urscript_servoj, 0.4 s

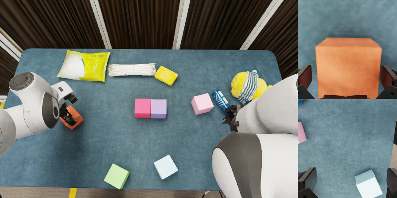R joints 1 -41 -1 -153 0 113 44, 336 -251 310, 2 0 -100, -100 -3 -2, 85. L joints -7 15 16 -139 -10 154 18, 485 339 61, 1 0 -100, -72 -70 0, 85. Camera 225 -29 858, 39 1 -92, 0 -100 -1
servoj([0.0138, -0.7150, -0.0150, -2.6714, -0.0087, 1.9795, 0.7663]) # right
rq_move(0) # right
servoj([-0.1223, 0.2667, 0.2847, -2.4268, -0.1694, 2.6846, 0.3198]) # left
rq_move(1) # left

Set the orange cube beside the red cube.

servoj([-0.1201, 0.2994, 0.2752, -2.4192, -0.1856, 2.7035, 0.3287]) # left
rq_move(121) # left
